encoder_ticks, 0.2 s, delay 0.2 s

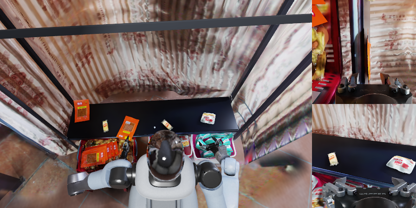R joints -113 75 71 136 20 -32 -39, 298 -311 184, 77 26 -58, 31 -95 -2, 103. L joints 66 -34 36 -88 -156 -26 60, 372 280 15, 99 -14 -9, 9 -2 100, 51. Camera -150 21 1424, 52 2 -86, 0 -100 -2
764,2905,2851,3598,2270,1685,1606,103,2795,1660,2453,1041,269,1753,2735,51

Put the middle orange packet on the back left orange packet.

764,2905,2851,3598,2270,1685,1606,103,2796,1660,2451,1044,270,1753,2734,50
